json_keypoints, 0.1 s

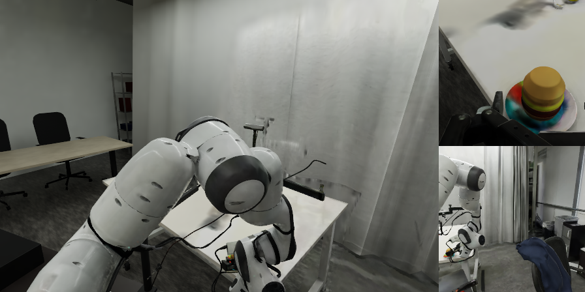R 503 -161 54, 76 49 -41, 54 -84 -1, 88. Camera -262 -370 722, 91 34 -25, 35 -94 0
{"arm": {"points": [411.7, -219.8, 104.1, 474.2, -115.1, 54.7, 532.6, -206.2, 53.8]}}

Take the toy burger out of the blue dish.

{"arm": {"points": [424.6, -215.8, 95.9, 487.6, -111.2, 46.8, 545.7, -202.4, 46.2]}}
